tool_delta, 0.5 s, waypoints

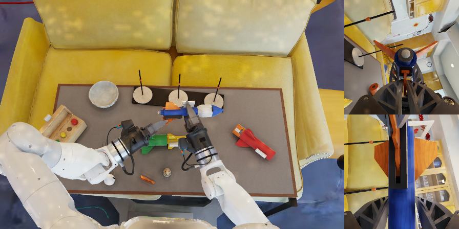R 76 1050 492, -37 -14 92, 13 -99 -9, 30. L -8 1050 438, 82 -3 57, 14 -96 -25, 3. Camera 1459, 2 91 41, 100 -2 0

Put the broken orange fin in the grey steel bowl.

R499500500500500500470 L518500471500500500497
